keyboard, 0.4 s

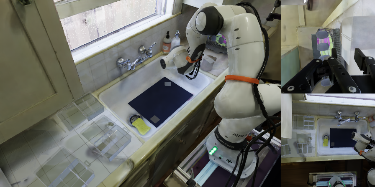R 431 747 1071, 85 18 49, -16 98 -8, 37. Camera 868, 0 73 69, 100 0 0

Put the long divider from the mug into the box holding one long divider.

> x1
